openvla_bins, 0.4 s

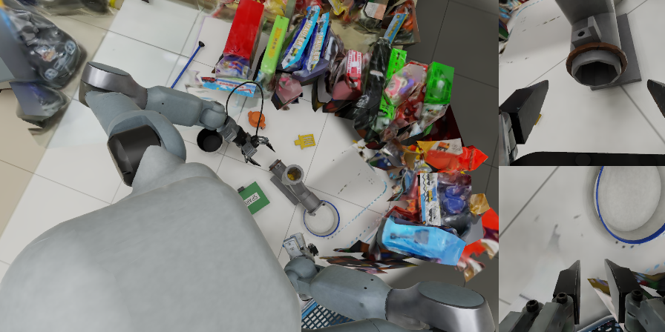R 228 316 1014, 29 2 96, 85 -46 -25, 23. L 74 -31 1072, 70 51 50, -68 68 27, 85. Camera 1191, 0 -16 -99

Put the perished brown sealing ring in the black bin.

128 128 128 128 128 128 59 141 138 136 128 128 128 217
